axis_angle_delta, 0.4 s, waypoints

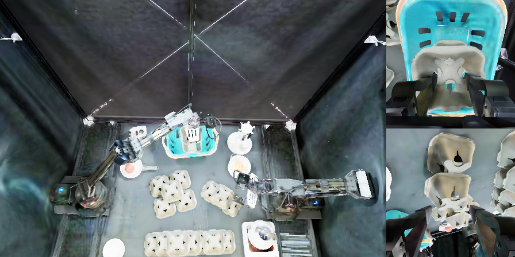R 0 -218 132, 0 63 -78, -94 26 21, 60. L 276 -8 170, 3 -6 -100, 99 15 2, 42. Camera -223 -3 1254, 44 -1 -90, 2 -100 2

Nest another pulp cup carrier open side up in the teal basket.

right position: 0.0 0.0 0.0; rotation: -0.75 -0.51 0.41 0.4; gripper: 6.1
left position: -0.1 0.1 -0.2; rotation: 0.25 0.40 -0.88 0.3; gripper: 6.1
